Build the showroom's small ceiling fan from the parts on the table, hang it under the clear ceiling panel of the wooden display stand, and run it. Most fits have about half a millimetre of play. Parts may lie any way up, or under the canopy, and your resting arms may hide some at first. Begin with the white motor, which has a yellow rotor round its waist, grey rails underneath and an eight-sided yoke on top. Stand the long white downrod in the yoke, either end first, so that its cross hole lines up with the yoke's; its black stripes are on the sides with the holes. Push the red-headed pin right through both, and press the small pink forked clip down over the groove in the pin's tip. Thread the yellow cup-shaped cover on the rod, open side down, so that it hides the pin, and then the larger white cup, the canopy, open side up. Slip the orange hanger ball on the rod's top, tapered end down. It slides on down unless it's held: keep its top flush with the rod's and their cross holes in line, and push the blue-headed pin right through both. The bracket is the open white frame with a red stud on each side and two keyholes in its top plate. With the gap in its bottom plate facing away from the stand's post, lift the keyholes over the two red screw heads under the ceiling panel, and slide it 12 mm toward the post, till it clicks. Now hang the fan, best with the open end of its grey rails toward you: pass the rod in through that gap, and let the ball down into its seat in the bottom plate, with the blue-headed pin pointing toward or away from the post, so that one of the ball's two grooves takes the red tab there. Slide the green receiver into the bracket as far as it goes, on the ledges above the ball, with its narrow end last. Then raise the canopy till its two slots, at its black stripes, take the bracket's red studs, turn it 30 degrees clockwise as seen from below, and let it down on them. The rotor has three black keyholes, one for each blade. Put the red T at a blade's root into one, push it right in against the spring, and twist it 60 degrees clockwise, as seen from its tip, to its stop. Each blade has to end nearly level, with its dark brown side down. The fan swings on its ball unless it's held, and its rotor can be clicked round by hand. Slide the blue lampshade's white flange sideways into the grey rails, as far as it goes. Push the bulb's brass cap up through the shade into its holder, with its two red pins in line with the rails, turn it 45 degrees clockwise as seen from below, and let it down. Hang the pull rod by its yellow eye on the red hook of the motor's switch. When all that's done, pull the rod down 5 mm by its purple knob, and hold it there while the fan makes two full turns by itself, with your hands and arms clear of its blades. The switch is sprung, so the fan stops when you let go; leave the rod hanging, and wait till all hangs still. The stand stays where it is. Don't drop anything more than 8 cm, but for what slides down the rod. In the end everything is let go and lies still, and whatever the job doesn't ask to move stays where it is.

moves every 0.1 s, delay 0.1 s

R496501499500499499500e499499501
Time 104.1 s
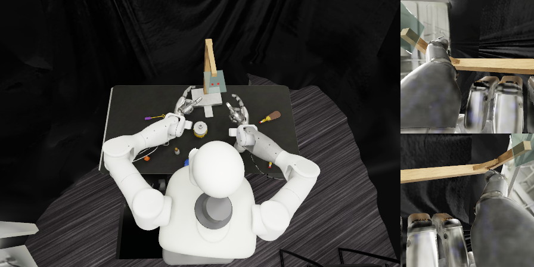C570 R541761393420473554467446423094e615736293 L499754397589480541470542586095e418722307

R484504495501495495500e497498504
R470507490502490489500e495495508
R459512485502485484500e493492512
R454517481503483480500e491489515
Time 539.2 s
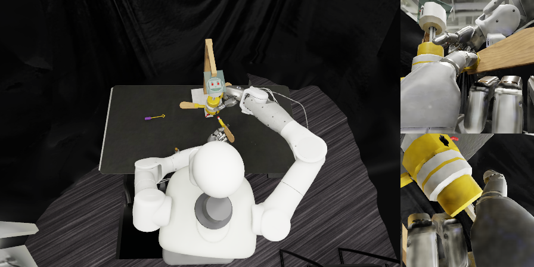C570 R523746387432572487518499402091e605695306 L534762356529409529584538538005e442756295

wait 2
R499503499
R500507500
R500507500
R500506500
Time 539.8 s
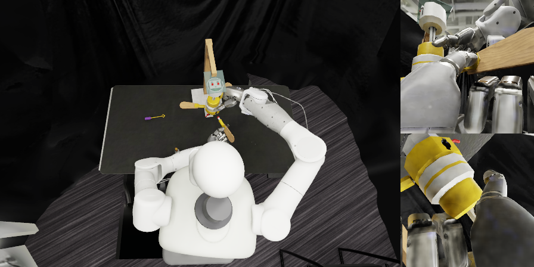C570 R523748387432572487518499402091e605696306 L534762356529409529584538538005e442756295

R500506500
R500505500
R500504500
R500504500
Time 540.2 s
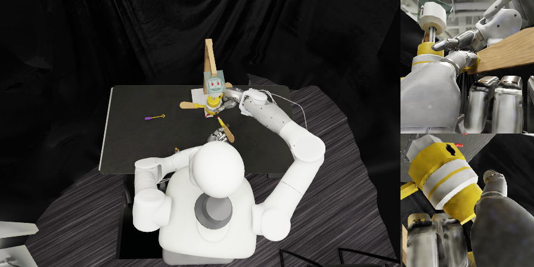C570 R523751387432572487518499402091e605697307 L534762356529409529584538538005e442756295

R500504500
R500504500
R500504500
R500504500
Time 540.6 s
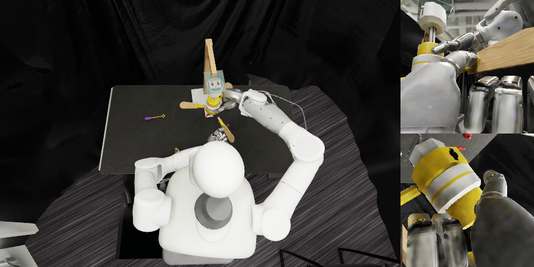C570 R523752387432572487518499402091e605698307 L534762356529409529584538538005e442756295

R500504500
R500504500
R500502500
R500502500500500500496
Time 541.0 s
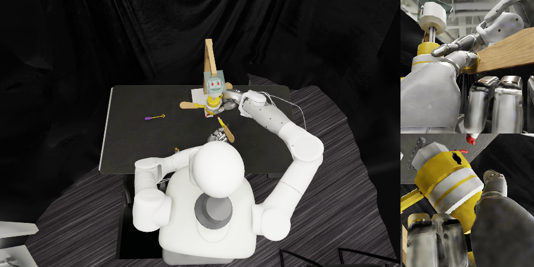C570 R523754387432572487518499402091e604699307 L534762356529409529584538538005e442756295

R500503501
R500503501500500500491
R500502500500500500492
R500501500500500500460
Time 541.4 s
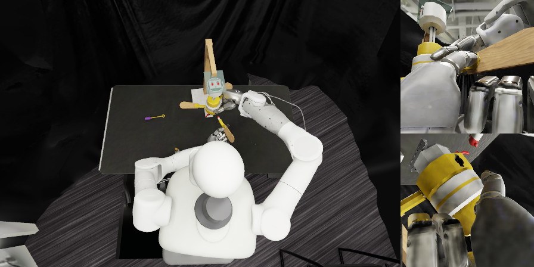C570 R523755387432572487518499402083e604699307 L534762356529409529584538538005e442756295

R500500500500500500460
R500500500500500500460
R500500500500500500460
R500500500500500500460
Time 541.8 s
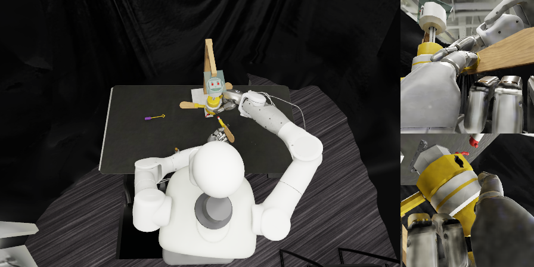C570 R523755387432572487518499402077e604699307 L534762356529409529584538538005e442756295

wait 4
L499500502
L498500504
L498500504
L498500503e500505493
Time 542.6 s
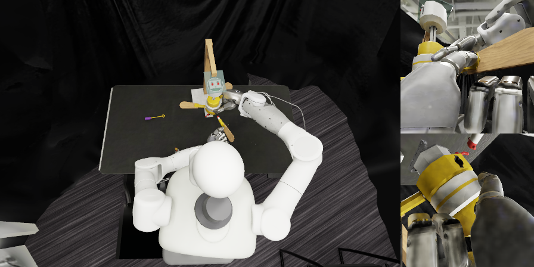C570 R523755387432572487518499402077e604699307 L534762357529409529584538538005e443756295

L499500503e500506492
L499501502
L498500503
L498500503
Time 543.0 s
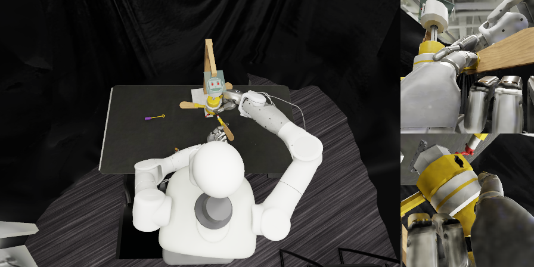C570 R523755387432572487518499402077e604699307 L533762358528409529584538538005e443757293

L498500504
L498500503
Le500503495
Le501504495
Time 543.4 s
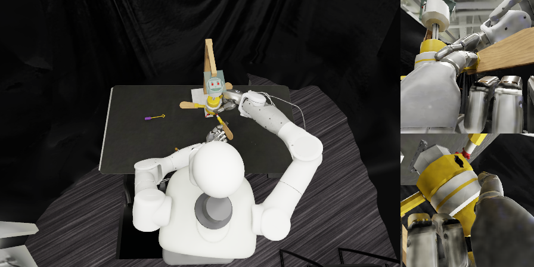C570 R523755387432572487518499402077e604699307 L532762360528409529584538539005e443757294

hold
hold
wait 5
L500501502500503499499
L501501504500505497499
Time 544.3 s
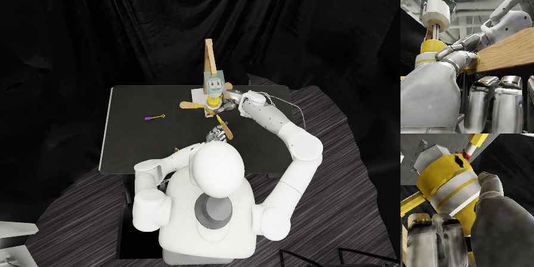C570 R523755387432572487518499402077e604699307 L532762360529408528585538537005e443758293

L500499503501503498499
L500499500
hold
hold
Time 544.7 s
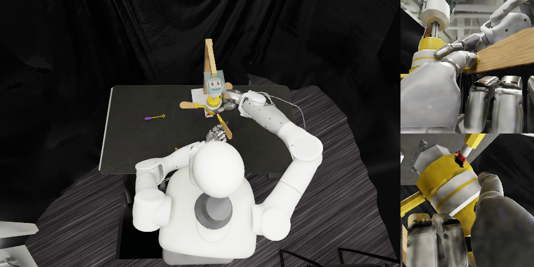C570 R523755387432572487518499402077e604699307 L533762361528408527587536535005e444757294

L499500501
L499500503
L499500503
L498500503
L498500503
L499500503
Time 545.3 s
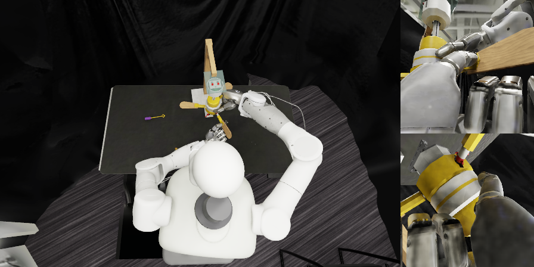C570 R523755387432572487518499402077e604699307 L532762362528408527587536535005e444757294

L499500503
L499499503
L499499503
L498500503e502504496
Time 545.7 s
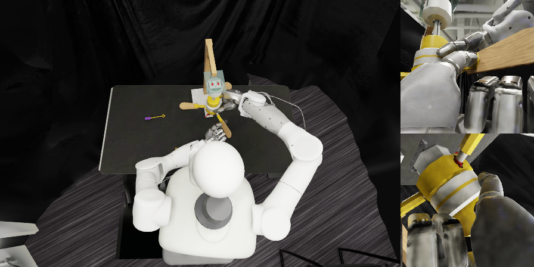C570 R523755387432572487518499402077e604699307 L532762363528408527587536535005e444757294

L498500503e502504495
L499500503
L499500503
L498500503
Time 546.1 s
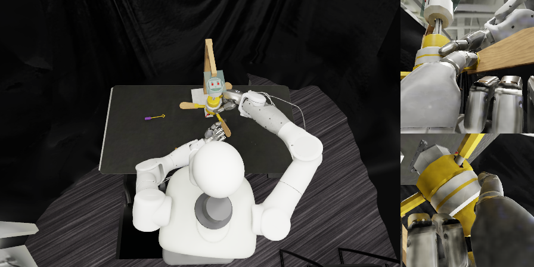C570 R523755387432572487518499402077e604699307 L531762364528408527587536535005e445758293

L498500503
L498500504
L499500504
L499500503
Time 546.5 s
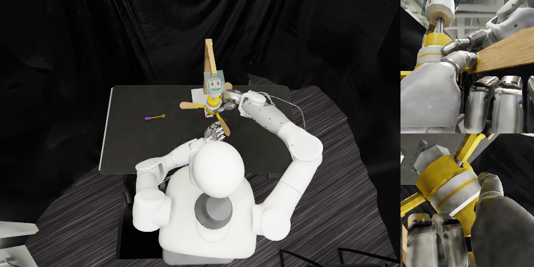C570 R523755387432572487518499402077e604699307 L530762365528408526587536535005e445758294

L498500504
L498500504
L499500502e502503496
L499500502e502503496
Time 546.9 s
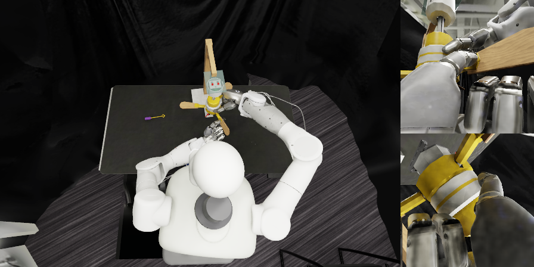C570 R523755387432572487518499402077e604699307 L530762366528408526587536534005e445757294

hold
hold
hold
L500500502497499506499
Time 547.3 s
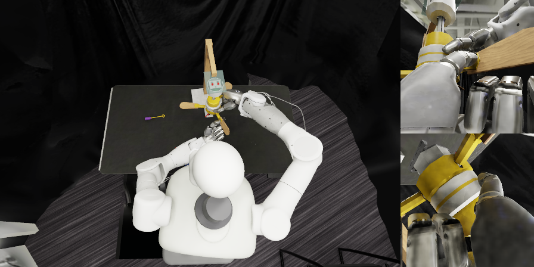C570 R523755387432572487518499402077e604699307 L530762366528408526587536534005e444758293

L500500503494498512499
L499501502493499515499
L498501501492500516499
L498500501492500517499
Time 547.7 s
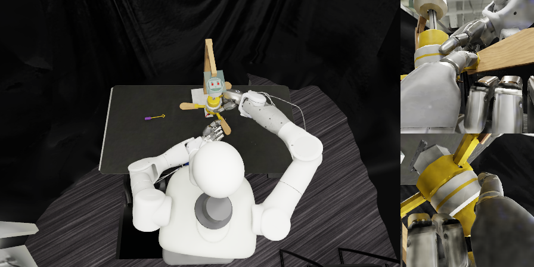C570 R523755387432572487518499402077e604699307 L530762367544417535578554531005e436755293

L499500501492500517499
L499500501492500516499
L499500501492500516499
L499501501492500516499
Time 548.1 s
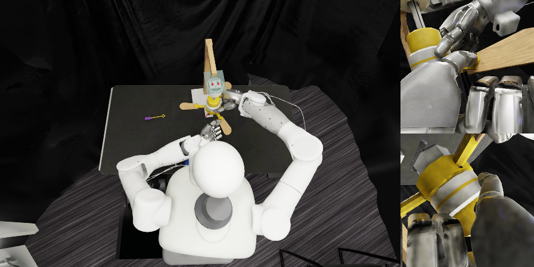C570 R523755387432572487518499402077e604699307 L530762367562436545562576522005e426748294

L498500501492501516499
L498500501492501516499
L499500501493500516499
L499500501493500516499
